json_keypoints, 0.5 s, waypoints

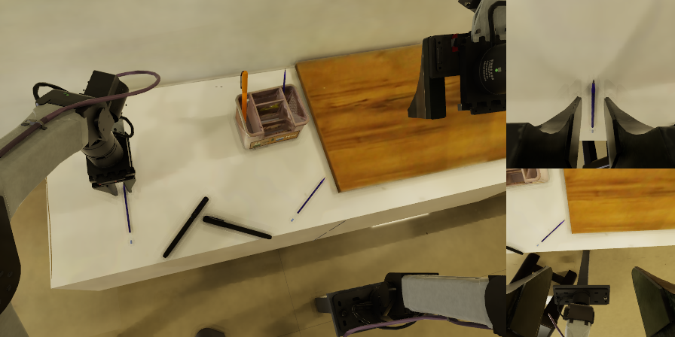R 271 -352 312, 47 0 -88, -1 -100 -1, 87. L 321 167 22, 2 0 -100, 5 -100 0, 24. Camera 65 18 737, 33 -16 -93, -19 -98 10
{"right": {"points": [214.7, -352.1, 418.1, 271.4, -298.3, 312.5, 270.8, -405.2, 311.8]}, "left": {"points": [319.0, 167.6, 141.7, 322.0, 145.3, 21.9, 319.8, 189.0, 21.7]}}

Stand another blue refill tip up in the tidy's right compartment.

{"right": {"points": [214.6, -352.1, 418.2, 271.3, -298.2, 312.6, 270.7, -405.2, 311.9]}, "left": {"points": [319.2, 166.4, 128.2, 318.8, 146.0, 7.9, 316.6, 189.6, 8.4]}}
